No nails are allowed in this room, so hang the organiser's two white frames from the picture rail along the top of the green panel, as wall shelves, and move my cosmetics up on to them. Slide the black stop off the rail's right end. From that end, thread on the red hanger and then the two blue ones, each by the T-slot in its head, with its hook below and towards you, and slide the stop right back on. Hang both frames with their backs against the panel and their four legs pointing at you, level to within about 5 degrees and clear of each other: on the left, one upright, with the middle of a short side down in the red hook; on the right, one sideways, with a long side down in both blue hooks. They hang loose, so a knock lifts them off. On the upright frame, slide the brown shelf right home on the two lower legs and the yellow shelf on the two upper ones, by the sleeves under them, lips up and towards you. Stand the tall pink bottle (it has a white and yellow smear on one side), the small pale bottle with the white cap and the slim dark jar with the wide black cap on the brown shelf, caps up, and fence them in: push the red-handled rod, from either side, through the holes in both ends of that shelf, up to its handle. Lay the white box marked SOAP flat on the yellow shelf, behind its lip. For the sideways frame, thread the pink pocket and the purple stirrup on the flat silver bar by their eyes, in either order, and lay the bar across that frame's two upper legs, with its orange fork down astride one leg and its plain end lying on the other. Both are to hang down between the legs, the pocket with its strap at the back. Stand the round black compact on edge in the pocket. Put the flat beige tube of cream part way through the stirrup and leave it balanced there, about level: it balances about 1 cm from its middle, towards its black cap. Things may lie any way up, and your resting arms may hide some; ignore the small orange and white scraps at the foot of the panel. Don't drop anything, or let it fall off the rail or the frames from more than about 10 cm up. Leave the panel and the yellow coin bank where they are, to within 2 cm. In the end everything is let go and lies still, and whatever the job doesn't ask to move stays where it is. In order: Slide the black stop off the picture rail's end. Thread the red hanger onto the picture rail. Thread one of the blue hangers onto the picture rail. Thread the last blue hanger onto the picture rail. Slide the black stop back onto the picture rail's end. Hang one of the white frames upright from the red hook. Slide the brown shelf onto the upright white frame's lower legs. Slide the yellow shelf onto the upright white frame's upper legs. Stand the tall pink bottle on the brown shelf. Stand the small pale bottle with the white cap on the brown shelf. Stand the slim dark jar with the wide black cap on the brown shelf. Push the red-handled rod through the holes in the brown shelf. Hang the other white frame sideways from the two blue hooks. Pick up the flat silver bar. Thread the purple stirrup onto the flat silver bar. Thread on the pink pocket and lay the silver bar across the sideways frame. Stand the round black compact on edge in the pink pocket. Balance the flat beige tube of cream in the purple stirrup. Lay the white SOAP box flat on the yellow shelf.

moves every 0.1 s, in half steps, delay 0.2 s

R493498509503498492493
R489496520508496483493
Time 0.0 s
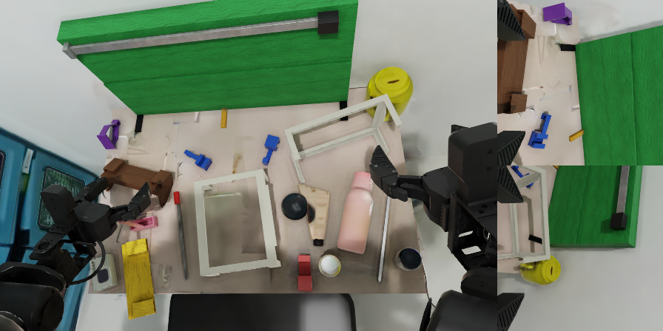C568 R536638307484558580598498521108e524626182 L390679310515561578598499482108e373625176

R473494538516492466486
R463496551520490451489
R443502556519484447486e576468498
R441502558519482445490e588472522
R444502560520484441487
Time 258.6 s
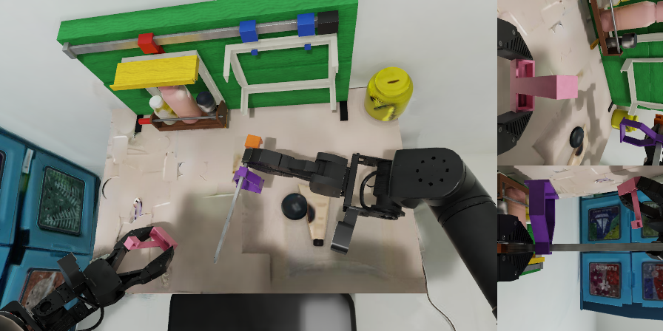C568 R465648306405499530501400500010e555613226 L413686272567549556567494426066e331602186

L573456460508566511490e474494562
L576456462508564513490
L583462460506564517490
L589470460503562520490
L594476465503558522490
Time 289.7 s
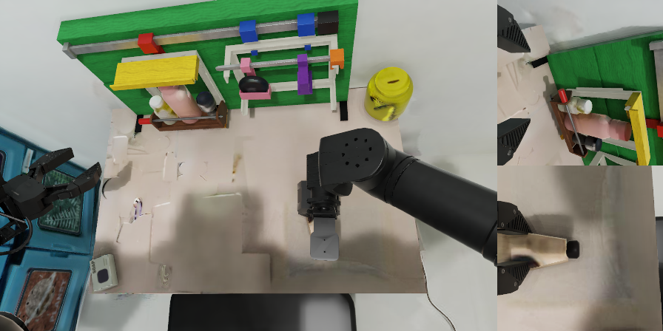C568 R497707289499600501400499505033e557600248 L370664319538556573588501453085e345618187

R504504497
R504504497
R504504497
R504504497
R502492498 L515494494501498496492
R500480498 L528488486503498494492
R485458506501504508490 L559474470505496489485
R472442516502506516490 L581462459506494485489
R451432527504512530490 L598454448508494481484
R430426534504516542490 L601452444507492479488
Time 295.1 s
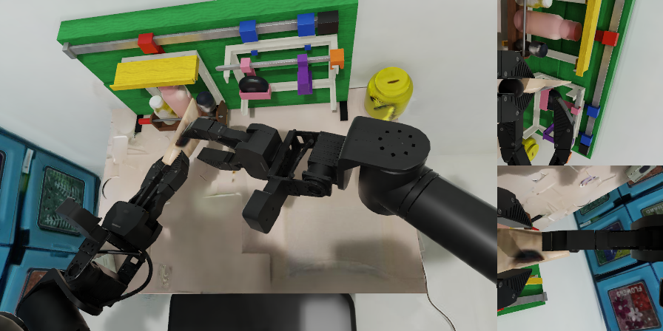C568 R442640312410530532483409537056e562601236 L436643307539526588590471468014e362623178

R568428479473502492500 L513506492494514487490
R590462476471502492500 L518514487491526477490
R601492470469502492500 L530520482487538465490
R607534469467500492500 L528528482485542462490
R605558472469500494500 L530530482483544462490
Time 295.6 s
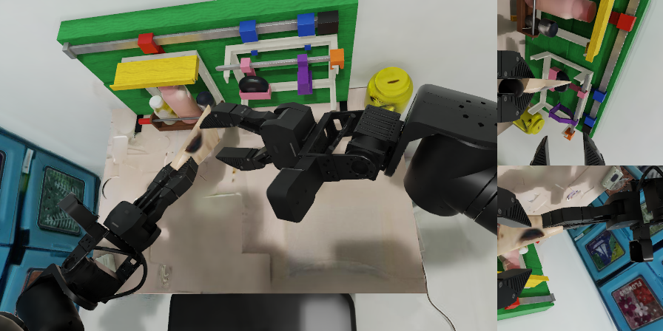C568 R458626306412542524479422559056e573585231 L442644304558524578578455456014e358623181

R594576475469500494500 L532532482483546462490
R582580477469500496500 L532528484482546460490
R550570485476500499500e489536495 L534530483483544462490
R525560491482500500500e486542500 L534530483483542464490
R499534496490500501500 L525522489486530474490
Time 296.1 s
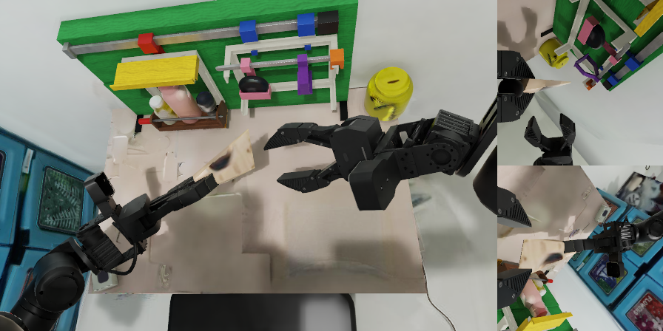C568 R481641299414550510474441577056e576580227 L451651296590504543531425442014e354627196

R490522499 L518516496492518483490
R492510501 L510506497497508490490
L504502501
hold
hold
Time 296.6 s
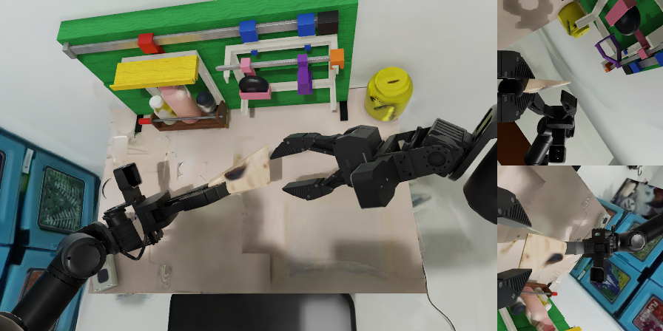C568 R481648298414551506474446580056e574586227 L456655294597490524505417445014e357631209

hold
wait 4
R494504499
R490508499502502502500
R476516499
R463524497
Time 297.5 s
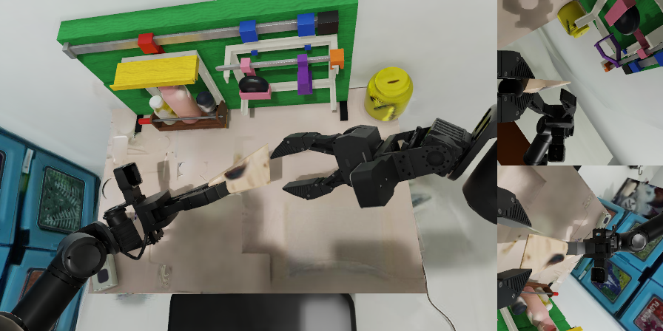C568 R481648298414551507475446580056e573587227 L456654294597490524505417445014e357631209

R455524498
R454524500
R460520501
R466514503
R478508503
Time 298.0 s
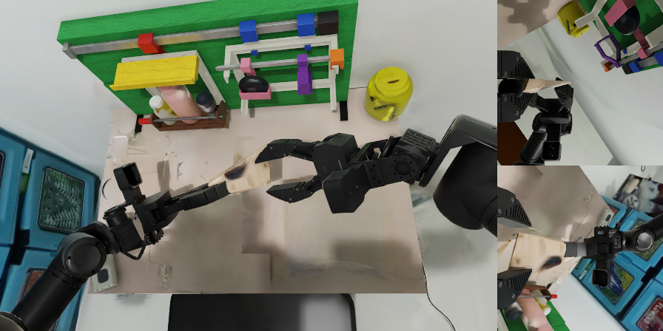C568 R471655298414550508475446580056e570593229 L456654294597490524505417445014e357631209

R488504502
R496502501502500500493
R498500500502500500493
R498500500500500500460
R498500500500500500460
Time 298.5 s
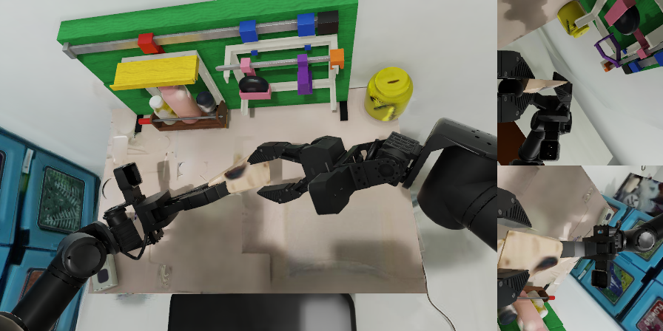C568 R468656299414550508475445580053e568595230 L456654294597490524505417445014e357631209

R498500500500500500460
R498500498500500500464
R497500496500500500464
R497500496500500500464
hold
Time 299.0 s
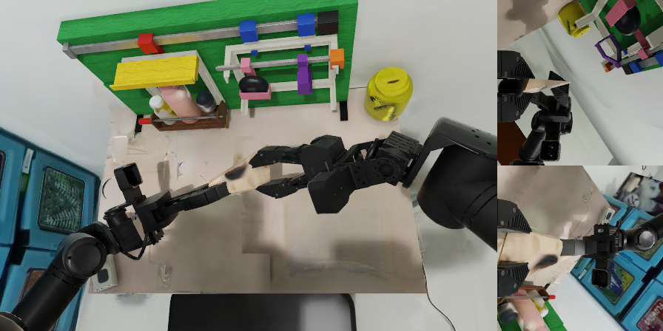C568 R468656299414550508475445580036e568595230 L456655294597490524505417445014e357631209

hold
hold
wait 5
R500500498 L500500500500500500518
R500500500 L500500500500500500518
L492502497500500500515
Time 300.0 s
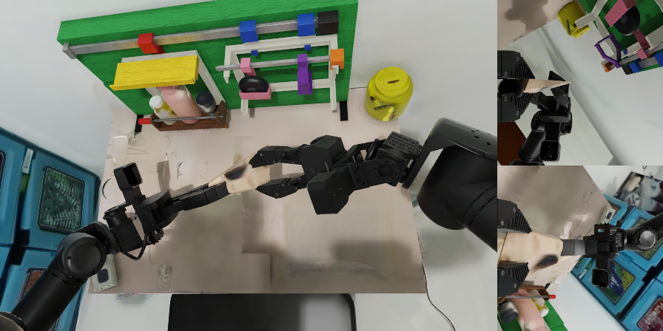C568 R468656299414550509476445580036e568595230 L456654294597490524505417445015e357631209

R503500506 L483506494500500502506
R505500505 L466510490
R505500505 L454510486
R505500507 L445514483
R505500507 L443514483
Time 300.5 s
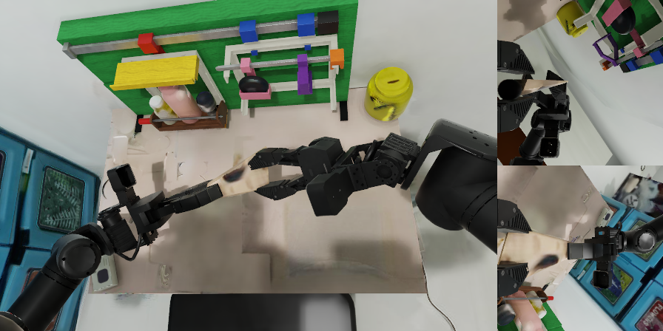C568 R467656298414550507475445580036e568595230 L452654293596489524505417444031e354630208

R505500507 L441514482499504508509
R505500507 L441516480498506514509
R518490512498506500490 L436514474502514532515
R530480516494510501490 L435516466504520548511
R558464525488516504490 L425518468508524557517
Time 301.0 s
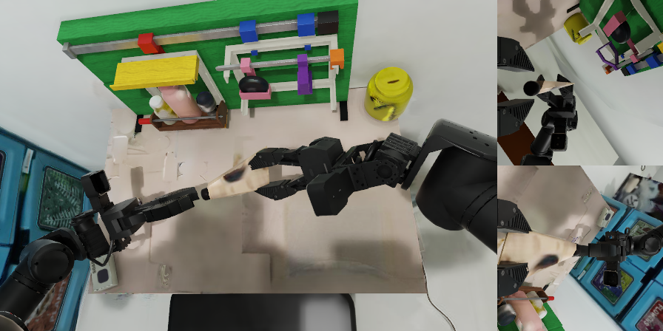C568 R468656299414550508476446580036e570593229 L436657288598500519511418444041e341620207

R581452529484522504490 L422524460506528560512
R603454533480526503490 L414532457506528562517
R613458529478526505490 L409538456506528562512
R619472528478528505490 L405544454506528562517e453412528
R623484530476530503490 L403548455506528562512e465418527
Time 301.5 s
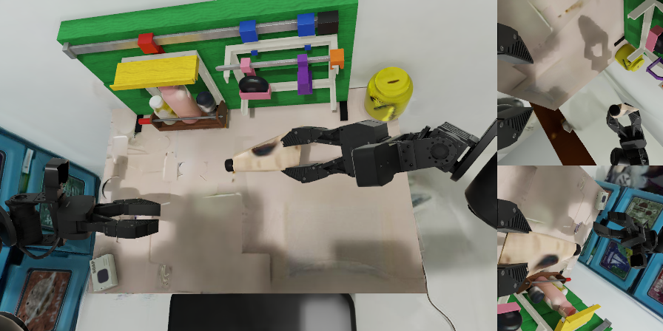C568 R486645305414548516493457590036e575583225 L417662280589546500535433434061e323600213

R620500536474532503490 L403552455506528562517
R617512545473532506490 L401554453506528562512
R597534560473534506490 L403558453506528562517
R579546576473536506490 L405560454506528562512
R544546585477530507490 L409562456506528562517
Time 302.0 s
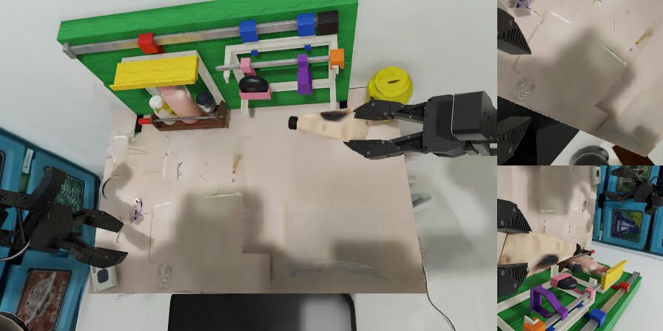C568 R515644315417548528521480596036e577575223 L391675269548587487547463420083e315582221

R523546594481526507490e468580533 L422560460506526558512
R504532574489518506490e470566528 L438556462503526554512
R501516552495514505490 L443556463503526552508
R501506526498506502490 L463542469501520538500
R502496512 L463528483502512532500e525478612
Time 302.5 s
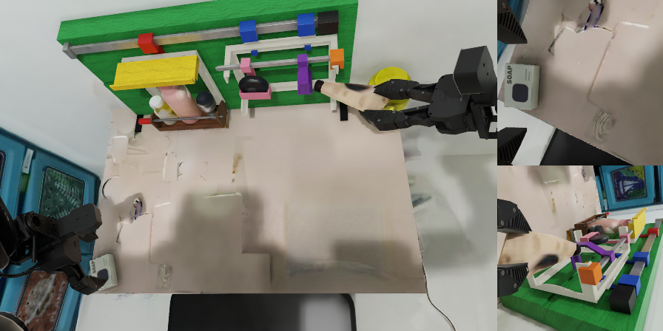C568 R523657333422551537542499591036e572588228 L369691260493599489538493408104e319591228

R503496506 L469512508505506524500e519482584
R503496504 L473502512504502518500e513486553
R503496504 L478500515503500510500
R503496504 L489500506
R503496504 L492502499
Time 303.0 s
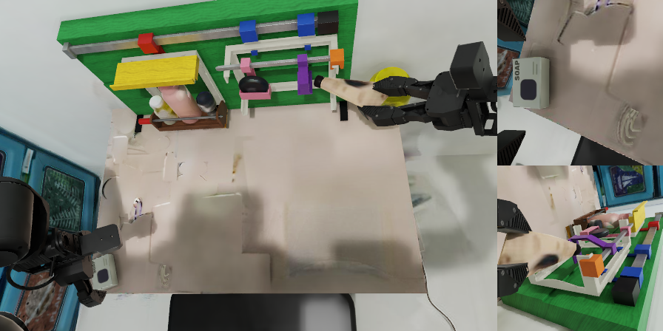C568 R523657334422550538544500590036e571590230 L365696257476597491532500405107e323590243

R503496504 L492502499
R503496504 L492502499
R503498504 L494502499
R502498502 L494502499
L494502499
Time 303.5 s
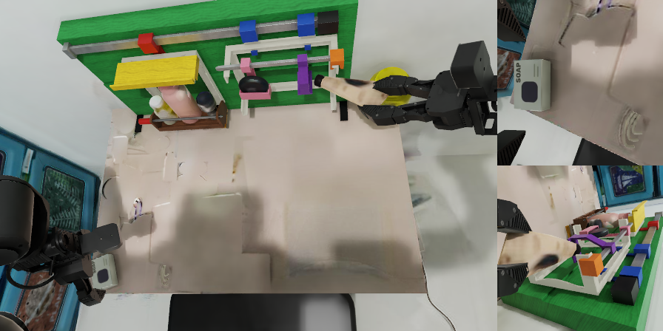C568 R523657335422550538544500590036e571590230 L364696257475597492532500405107e323590244

L494502499
L494502501
L494500501
hold
hold
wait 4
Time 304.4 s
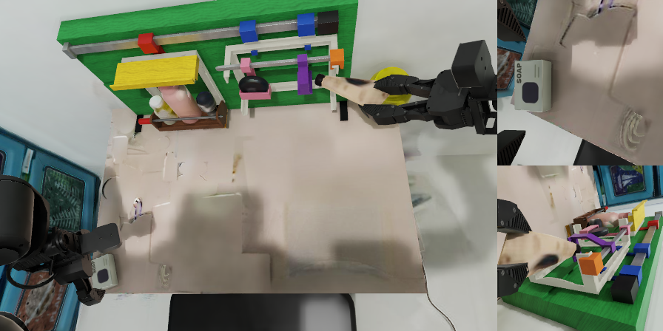C568 R523657335422550538544499590036e571590230 L364696257475596491532500405107e323590244

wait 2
R498500500
R494502503
R489502508498498500490
R481502511496496501490
R476502515498494500490
R472502518500494500490
R470502520500494500490
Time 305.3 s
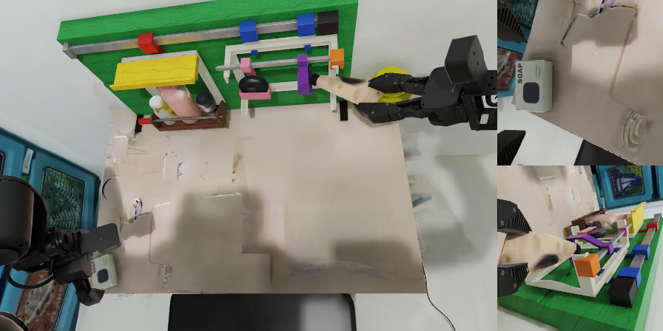C568 R520657337421550535541501591036e569592232 L363696257475596491532500405107e323590244

R470502518500494500490
R470502520500494500490
R470502518498494500490
R470502520500494500490
R472502520
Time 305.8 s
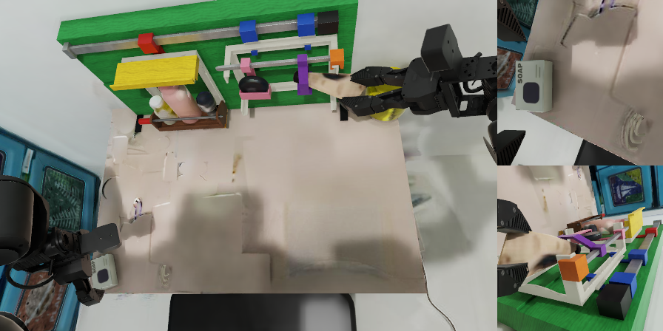C568 R513657340419550530536501593036e566595237 L363696257475596491532500405107e323590244

R482502513500498500490
R485502510500496498490
R487504510
R485500510500498500490
R491502507
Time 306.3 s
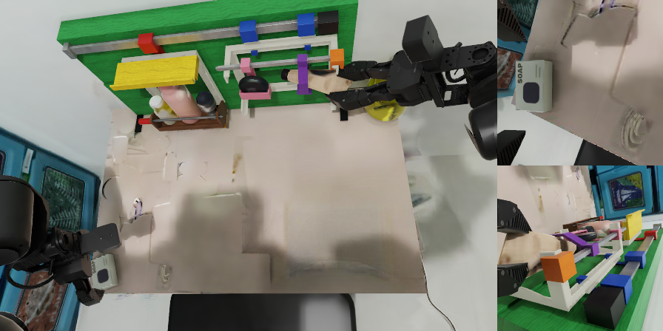C568 R507657344418550527532501595036e562598242 L363696257475596491532500405107e323590244

R491504507498498500490
R489504506
R489504508500498500490
R493504505
R495502505
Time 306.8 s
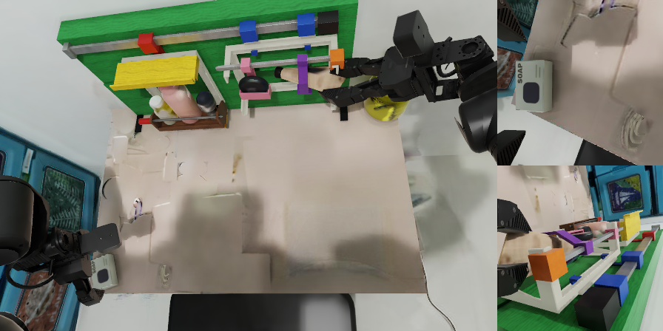C568 R504657345417550526530501595036e560598244 L363696257475596491532500405107e323590244

hold
hold
R500504500
R500504500
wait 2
R500504502
R500504502
R500506502498498498490
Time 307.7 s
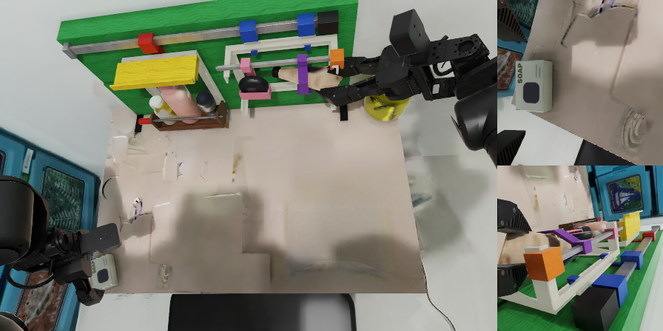C568 R503657346417550525530501595036e559599246 L363696257475596491532500405107e323590244

R500508502
R501508504
R502506500
R502506498
R502506498
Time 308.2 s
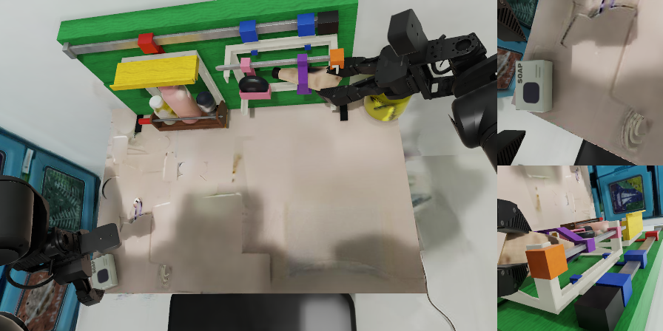C568 R503659347417551524529502596036e558599247 L363696257475596491532500405107e323590244

R502504498
R502504498
R502506498
R502504498
R502504498
R502506498
R502506498
R502504498
R502504498
R502504498
R502504498
R502504498 L500506500
R502504498 L498512498
R502504498 L496526497
R502504498 L495538495
R502504498 L495538493
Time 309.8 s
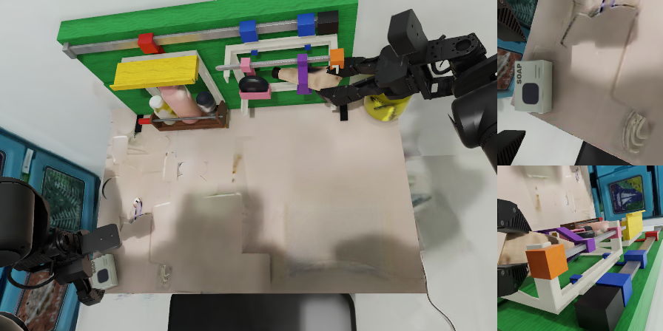C568 R503659347417550524529502596036e558600247 L362699257475596492532500405107e323590244

R502504500 L495534491e503496510
L495522493e502492512
L494510501
L500506502500502500484
L502506502500502498484
